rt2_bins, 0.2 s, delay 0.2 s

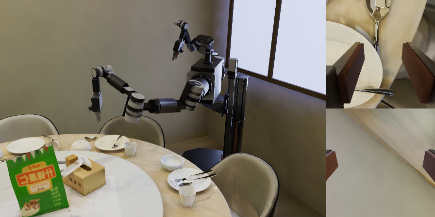R 449 -440 309, 32 0 -95, 1 100 0, 74. L 587 667 125, 0 0 -100, 40 -92 0, 32. Base. Head 46 34. Camera -354 2208 843, 31 -89 -34, -95 -33 0

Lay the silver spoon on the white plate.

0 128 128 128 128 128 128 0 129 132 100 127 129 123 143 128 128 128 128 128
